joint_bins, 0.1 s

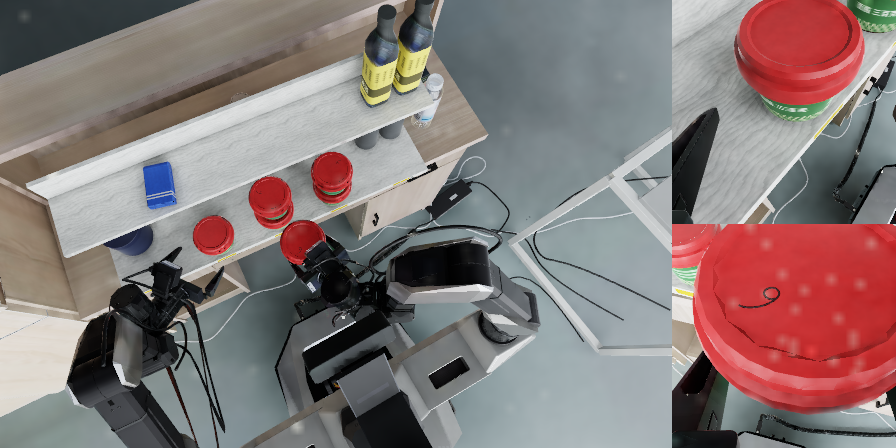R joints 60 121 -34 -66 -46 13, 315 -34 227, 90 20 -39, 22 -98 1, 75. L joints -4 132 -36 -72 -44 23, 420 191 157, 56 -74 -38, -79 -61 1, 105. Camera 99 14 1117, 25 -14 -96, -48 -88 0

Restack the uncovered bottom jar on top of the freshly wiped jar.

128 128 128 128 128 128 139 128 127 128 129 128 128 255
